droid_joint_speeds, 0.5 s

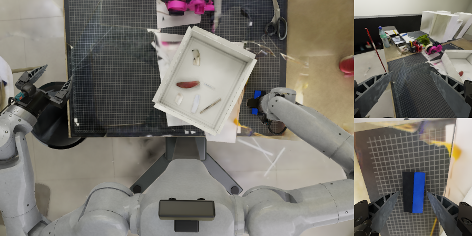R joints 4 -14 -42 -118 -41 -30 50, 262 -296 15, -1 0 -100, 11 99 0, 59. L joints 151 -35 -160 -120 -57 41 -37, 359 390 283, 76 -33 -56, -40 -92 0, 83. Camera 287 4 1049, -8 3 -100, 0 -100 -3

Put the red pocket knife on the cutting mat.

[0.06, 0.07, 0.02, -0.04, 0.07, -0.04, 0.06, 0.26, 0.00, 0.00, 0.00, 0.00, 0.00, 0.00, 0.00, 0.00]
